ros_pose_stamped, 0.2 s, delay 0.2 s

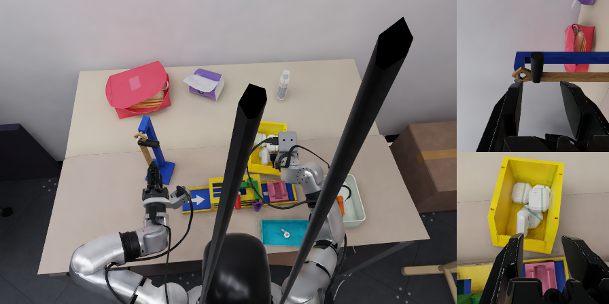R 419 -165 151, 67 -2 -74, -3 -100 0, 37. L 344 186 238, 100 4 2, 2 0 -100, 37. Camera -49 21 1004, 49 -3 -87, -5 -100 1
right_pose: {position: {x: 0.4189, y: -0.1651, z: 0.1512}, orientation: {x: 0.934, y: -0.014, z: 0.357, w: 0.005}}
right_gripper: {position: 0.0371}
left_pose: {position: {x: 0.3435, y: 0.1860, z: 0.2379}, orientation: {x: -0.505, y: 0.484, z: -0.494, w: 0.516}}
left_gripper: {position: 0.0372}

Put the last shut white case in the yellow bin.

right_pose: {position: {x: 0.4184, y: -0.1661, z: 0.1499}, orientation: {x: 0.935, y: -0.016, z: 0.355, w: 0.005}}
right_gripper: {position: 0.0383}
left_pose: {position: {x: 0.3434, y: 0.1859, z: 0.2379}, orientation: {x: -0.505, y: 0.485, z: -0.495, w: 0.516}}
left_gripper: {position: 0.0374}
